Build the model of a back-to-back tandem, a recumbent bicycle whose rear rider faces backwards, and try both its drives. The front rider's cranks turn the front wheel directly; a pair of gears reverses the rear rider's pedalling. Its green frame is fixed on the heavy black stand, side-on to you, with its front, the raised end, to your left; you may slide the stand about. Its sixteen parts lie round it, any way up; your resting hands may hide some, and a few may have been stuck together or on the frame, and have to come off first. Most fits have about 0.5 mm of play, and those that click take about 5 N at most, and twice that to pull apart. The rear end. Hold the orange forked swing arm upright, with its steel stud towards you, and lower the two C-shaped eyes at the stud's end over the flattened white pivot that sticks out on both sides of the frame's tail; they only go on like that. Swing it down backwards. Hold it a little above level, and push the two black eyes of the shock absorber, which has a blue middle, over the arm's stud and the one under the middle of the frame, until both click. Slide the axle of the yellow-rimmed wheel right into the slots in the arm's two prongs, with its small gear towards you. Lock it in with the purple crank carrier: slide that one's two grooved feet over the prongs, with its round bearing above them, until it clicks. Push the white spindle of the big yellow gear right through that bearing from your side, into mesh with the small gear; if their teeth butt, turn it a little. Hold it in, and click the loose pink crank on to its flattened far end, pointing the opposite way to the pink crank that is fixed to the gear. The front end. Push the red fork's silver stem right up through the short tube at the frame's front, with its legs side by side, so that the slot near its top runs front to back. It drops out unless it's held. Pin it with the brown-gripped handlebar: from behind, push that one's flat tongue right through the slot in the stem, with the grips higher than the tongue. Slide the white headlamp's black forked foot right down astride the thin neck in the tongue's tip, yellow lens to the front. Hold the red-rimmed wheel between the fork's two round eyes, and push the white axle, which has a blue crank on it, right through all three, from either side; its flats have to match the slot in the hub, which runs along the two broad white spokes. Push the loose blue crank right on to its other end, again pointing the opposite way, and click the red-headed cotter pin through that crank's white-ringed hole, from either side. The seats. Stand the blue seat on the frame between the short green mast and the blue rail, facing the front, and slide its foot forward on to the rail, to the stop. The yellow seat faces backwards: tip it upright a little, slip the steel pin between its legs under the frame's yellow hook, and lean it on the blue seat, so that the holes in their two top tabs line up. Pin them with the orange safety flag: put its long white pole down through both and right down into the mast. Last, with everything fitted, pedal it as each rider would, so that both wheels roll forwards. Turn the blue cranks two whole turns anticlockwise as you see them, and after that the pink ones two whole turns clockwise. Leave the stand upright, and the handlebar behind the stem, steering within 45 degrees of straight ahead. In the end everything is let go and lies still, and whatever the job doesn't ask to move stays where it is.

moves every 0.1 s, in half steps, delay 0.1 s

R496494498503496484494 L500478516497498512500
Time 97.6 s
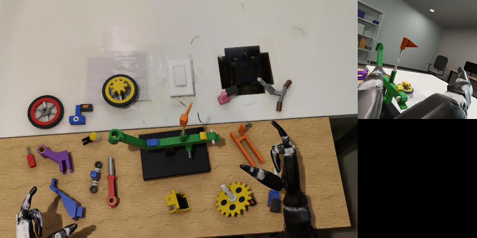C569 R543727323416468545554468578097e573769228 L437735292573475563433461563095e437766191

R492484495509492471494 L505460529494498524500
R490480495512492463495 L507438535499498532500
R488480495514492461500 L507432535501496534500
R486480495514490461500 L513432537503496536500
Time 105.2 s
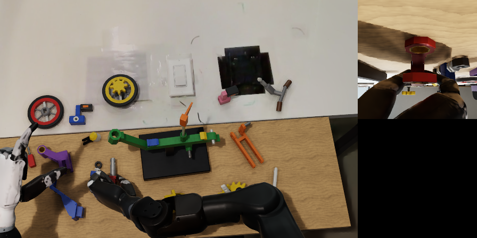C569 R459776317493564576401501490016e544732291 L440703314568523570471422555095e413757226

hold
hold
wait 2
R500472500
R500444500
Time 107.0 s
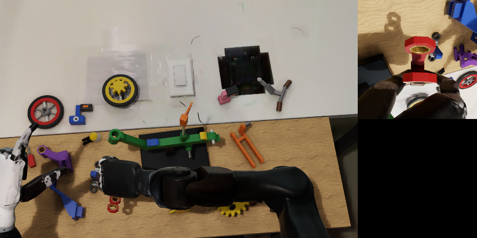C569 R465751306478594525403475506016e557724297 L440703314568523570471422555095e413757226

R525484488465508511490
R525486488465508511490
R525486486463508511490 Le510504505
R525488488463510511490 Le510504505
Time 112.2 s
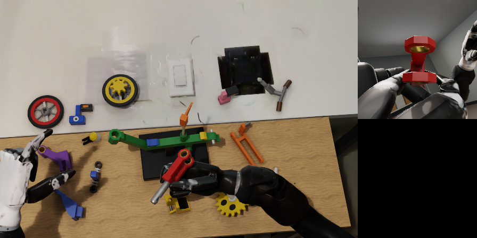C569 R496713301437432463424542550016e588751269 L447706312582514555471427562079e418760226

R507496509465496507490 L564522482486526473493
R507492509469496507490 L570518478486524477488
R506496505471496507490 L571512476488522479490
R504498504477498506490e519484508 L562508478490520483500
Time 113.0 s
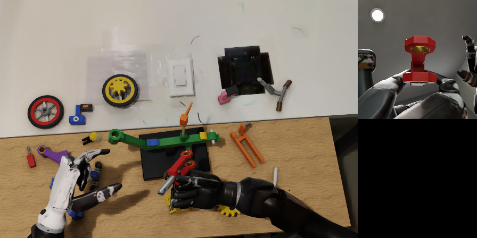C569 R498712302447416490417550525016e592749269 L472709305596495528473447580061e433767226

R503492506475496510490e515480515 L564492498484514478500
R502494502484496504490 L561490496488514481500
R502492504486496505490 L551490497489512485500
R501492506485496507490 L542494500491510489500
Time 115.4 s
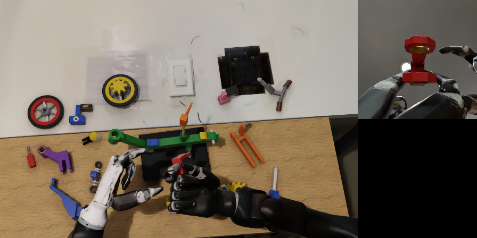C569 R500707306465411529406534492016e595743274 L490708305597481517477465591061e451769230

hold
L516506503498498502500
L530510505496494504500
L536510503494496501500
L522502500
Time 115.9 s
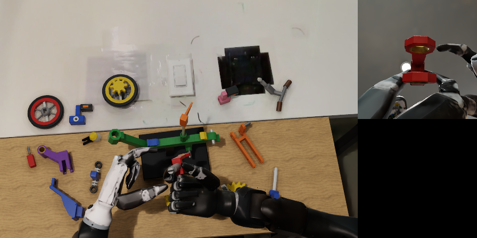C569 R500707306465411529406534493016e595743274 L494709306597484521475466591061e455769230

L518502502e532500499
L518500504e534500499
L520498502
L512500501
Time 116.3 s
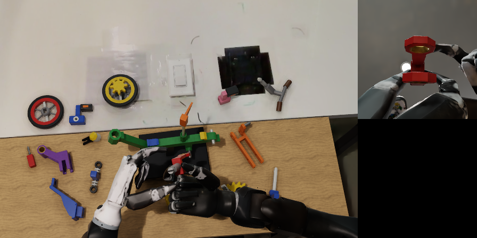C569 R500707306465411529406534493016e595743274 L497709306596484522474467591061e459769230

L510500503
L514498503
L518498504e524498502
L516498503e526498500
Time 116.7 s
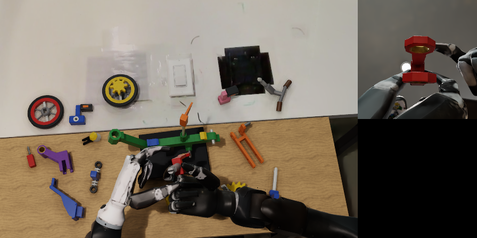C569 R500707306465411529406534493016e595743274 L498709307596484522474467591061e461769230

L510498501500500498460
L504500500500500500460
L502502500500500500470
L502500500500500500474
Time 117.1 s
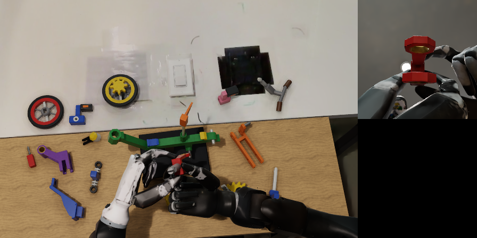C569 R500707306465411529406534492016e595743274 L500709307596484522474468591031e464769230

L502500500500500500474
L502500500500500500474
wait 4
R500500500500500500529
R500500500500500500529
R500500500500500500516
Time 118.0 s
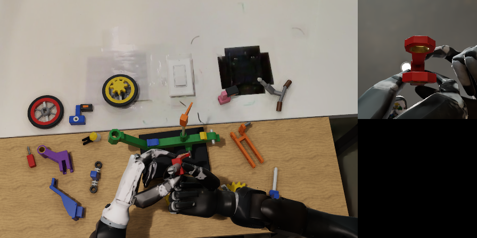C569 R500707306465411529406534492031e595743274 L500709307596484522474468591031e465769230

R500500500500500500505
hold
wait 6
R509526491
R518550484
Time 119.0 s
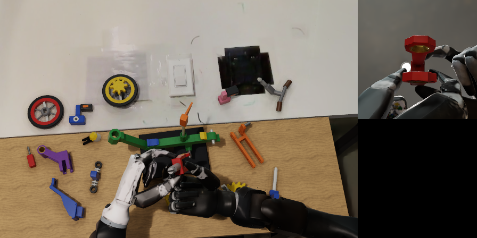C569 R500706306466410528406533493032e596743273 L500709307596484522474468591031e465769230

R531564487503504488500
R543566494506510478500
R554554501513516473500 L473498508505492507490
R558548505517518469500e570458480 L449494513513486511490
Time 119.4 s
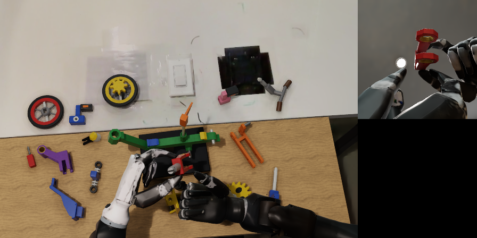C569 R506716304459412525409541498032e602742269 L500709307596484522474467591031e464769230

R559540510519520468500e568452484 L430490516519480516490
R557534509521518468500 L424486515520478520490e459498512
R538520506512510481500 L451490509513486513490e481498510
R537520508514512481500 L451488505515488513490
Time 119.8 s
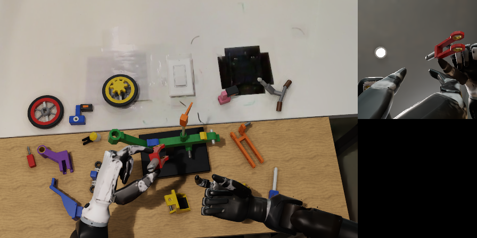C569 R517723305445419519420558515032e614735266 L486707310594490534466454582031e456769232

R543522510522514476500 L442484503520484518490
R551526515525516474500 L425486503522480522490
R552524519525516472500 L424486501522482522490
R550522521527516474500 L422494497520482524490e442494495
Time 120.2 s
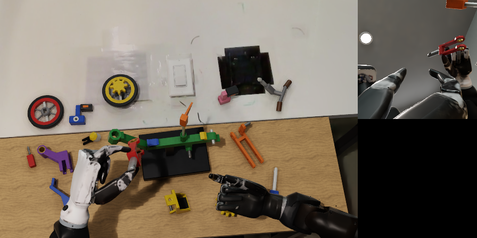C569 R524726306434425510431565532032e620730263 L475704309591497542466438571031e448768232

R548520523528516475500 L420502493518484526490e441494484
R533516515516510483500 L446506495510490517490
R527512515513508487500 L447512503503488514490
R527512517520508484500 L437518508499484514490
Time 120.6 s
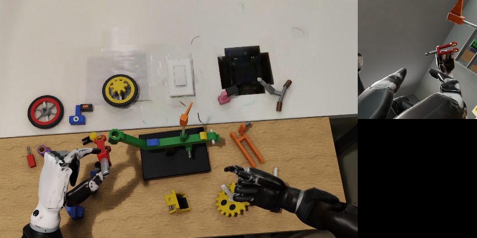C569 R530728309426433506442567545033e624725261 L464703309587504549469428562031e439767231

R528514519520508484500 L435518508499482514490
R530514521522508484500 L430508516499480516490
R530512523524508482500 L428498519499478516490
R526510521520508484500 L438492518499480514490
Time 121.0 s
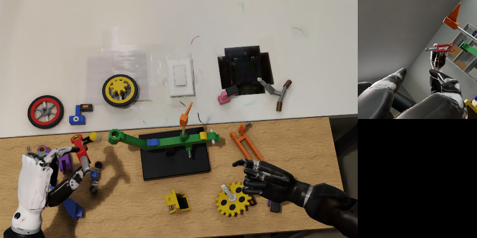C569 R536732313418442500453566559033e626723260 L451706311579514560468426559031e431765229

R530512525522508482500 L442486517500480518490
R533516531528508477500 L440480520500478524490
R539518538530508475500 L459484512500486516490
R538518540528508475500 L484488504501496506490
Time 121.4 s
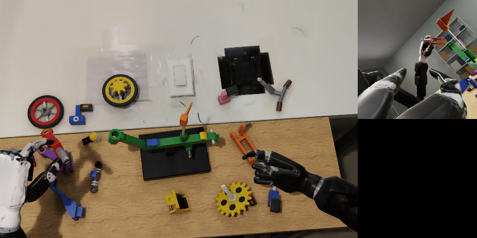C569 R541735318411455494465560572033e627720260 L440704314568523569471422555031e424762230

R536522544529508473500 L496496502
R536522546529508471500e498502502
R536524548527508470500e496506504
R538528548525508472500
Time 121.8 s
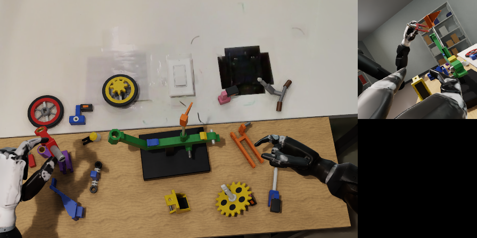C569 R548738326404474492479550584033e627719262 L440704314568523570471422555031e422761231

R538538548521508470500
R537536552521508470500
R535530557521508470500
R535532559521508468500
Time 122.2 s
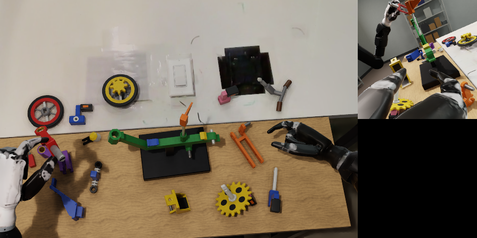C569 R557747336400499495495538592033e626718264 L440703315568523570471421555031e422761231

R521520538514506479500e487512509
R521518538512506481500e487514509
R528532545512508475500
R523530536506508480500
